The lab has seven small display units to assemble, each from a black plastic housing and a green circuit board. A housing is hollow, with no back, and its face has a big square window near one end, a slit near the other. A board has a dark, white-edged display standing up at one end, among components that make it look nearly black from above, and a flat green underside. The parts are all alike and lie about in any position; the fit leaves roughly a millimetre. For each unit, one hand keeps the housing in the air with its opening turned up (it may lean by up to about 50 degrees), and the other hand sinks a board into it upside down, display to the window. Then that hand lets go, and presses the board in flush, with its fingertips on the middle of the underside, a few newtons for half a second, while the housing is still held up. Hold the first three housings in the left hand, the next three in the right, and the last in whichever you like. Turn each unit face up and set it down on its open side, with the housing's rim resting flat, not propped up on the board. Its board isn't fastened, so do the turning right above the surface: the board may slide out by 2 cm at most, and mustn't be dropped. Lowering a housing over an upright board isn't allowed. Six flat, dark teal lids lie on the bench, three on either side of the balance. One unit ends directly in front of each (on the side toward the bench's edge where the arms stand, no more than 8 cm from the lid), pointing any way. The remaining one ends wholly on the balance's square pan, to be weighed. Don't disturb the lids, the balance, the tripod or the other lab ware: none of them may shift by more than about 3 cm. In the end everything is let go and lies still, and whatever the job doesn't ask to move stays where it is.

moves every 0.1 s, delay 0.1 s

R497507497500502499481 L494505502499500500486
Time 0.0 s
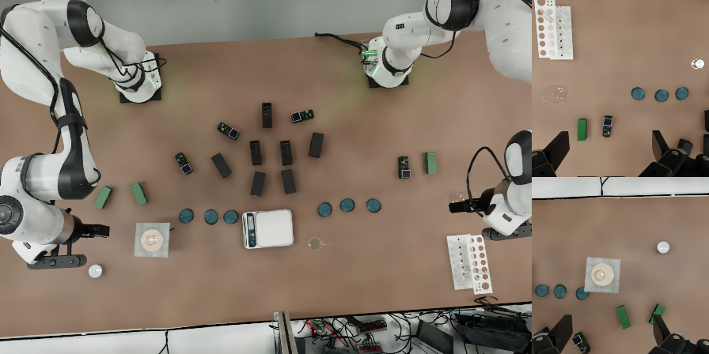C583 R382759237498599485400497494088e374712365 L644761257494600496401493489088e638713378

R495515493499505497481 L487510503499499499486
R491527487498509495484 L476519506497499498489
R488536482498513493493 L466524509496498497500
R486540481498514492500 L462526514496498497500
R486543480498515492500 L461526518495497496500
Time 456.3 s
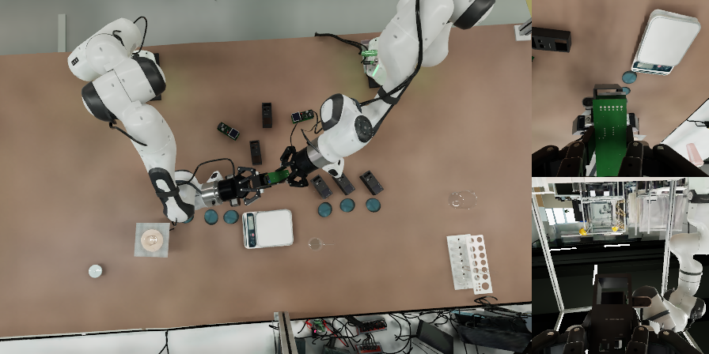C583 R507811281593471520479500598041e409739335 L515801283442577474532492406035e617712388

L498500500497501500490
hold
hold
hold
hold
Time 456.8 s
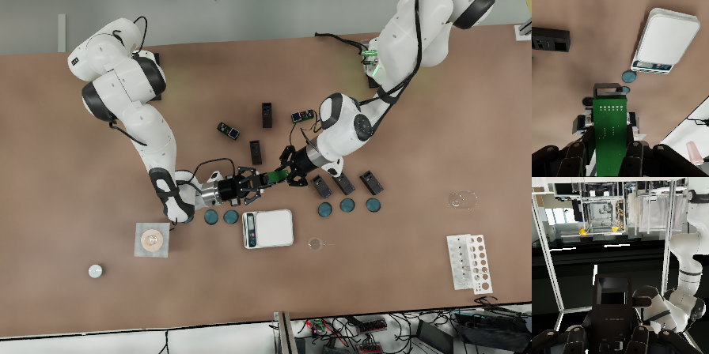C583 R507811281593471520479500598041e409740335 L515801283442577473532491406035e617712389

hold
hold
L502500499
hold
hold
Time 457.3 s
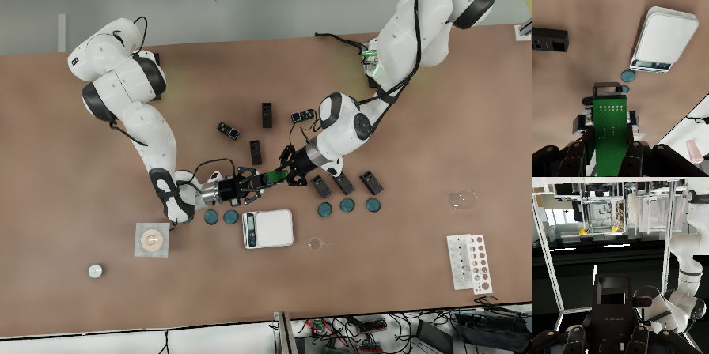C583 R507812281593471520479500598041e409740335 L515801283442576472531489406035e617712389

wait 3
L499500501
L499501501
L498502501
L498503500
L498504500
L497505499
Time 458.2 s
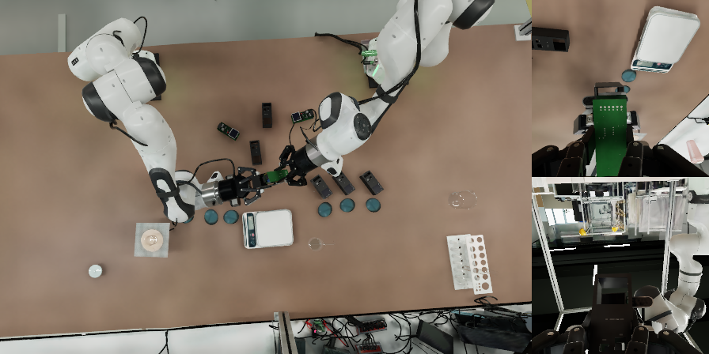C583 R507812281593471520479500598041e409740335 L514801283441576473531490406035e617712389

L497505499
L497505498
L498504497
L498503497
L498502496
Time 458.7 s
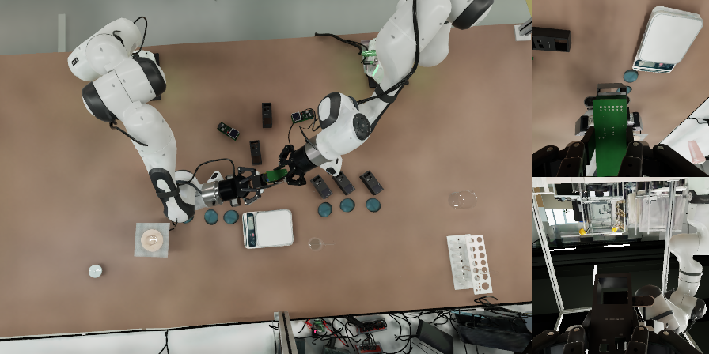C583 R507812281593471520479500598041e409740335 L514802284441576473531490405035e616712389

L498502496
L498502497
L498501497
L498500498
L498499498
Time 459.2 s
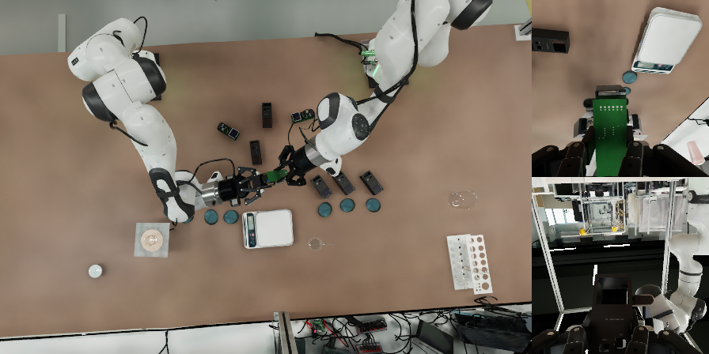C583 R507812281593471520479500598041e409740335 L514803283442577472531490406035e616712388

L498498498
L498498498
L499498499
hold
hold
hold
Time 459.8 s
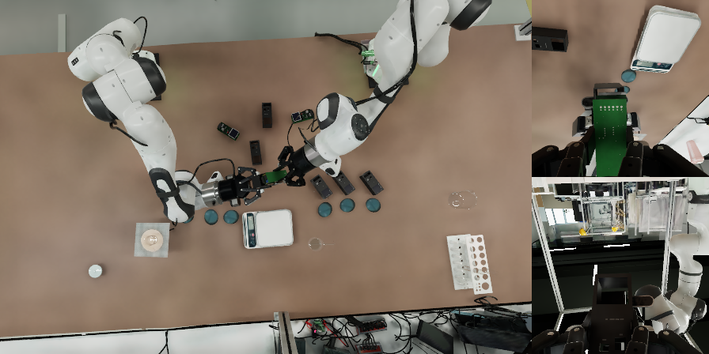C583 R507812281593471520479500598041e409740335 L513802283442576472531489406035e615712388

hold
L500501501
L500502502
L500502503
L500502504500499500490
L500502504
L500501504
L501501504
L501501504
L501501504
L501501504
L501501504
L501501504
L501501504
L501501504
